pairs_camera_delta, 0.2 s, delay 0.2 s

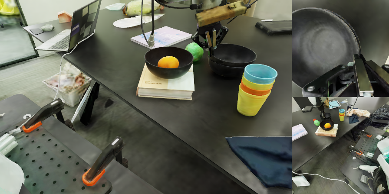R 242 -165 753, 26 76 60, -96 26 9, 4. Camera 410, -3 -80 -60

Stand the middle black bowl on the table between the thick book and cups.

position x=-4 y=-52 z=-42 rotation rx=-0.5 ry=+0.0 rz=+0.1 grip=-4
